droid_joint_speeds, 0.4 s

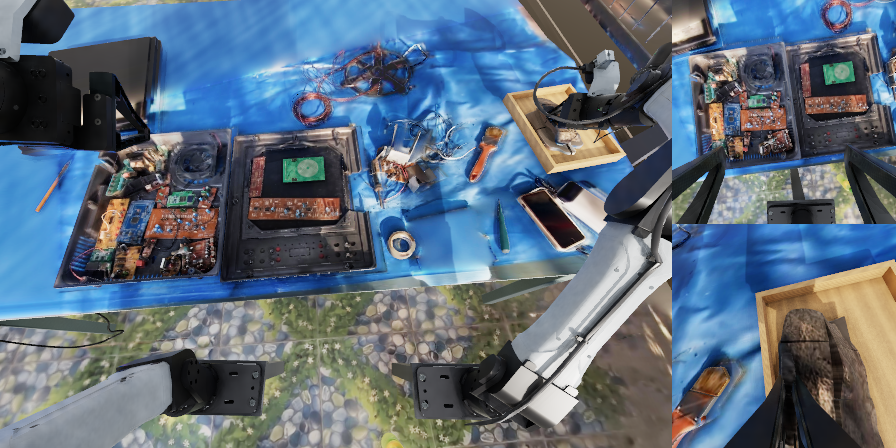R joints -33 144 124 -35 -29 -24, 557 -490 60, 67 14 -73, 6 -99 -14, 9. L joints 12 76 98 -85 6 12, 272 269 311, 47 -1 -88, -3 -100 -1, 98. Camera 56 0 541, 42 1 -91, 1 -100 -1

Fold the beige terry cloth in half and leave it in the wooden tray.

[0.00, -0.02, -0.04, 0.04, 0.00, 0.00, 0.75, 0.00, 0.00, 0.00, 0.00, 0.00, 0.00, 0.00]
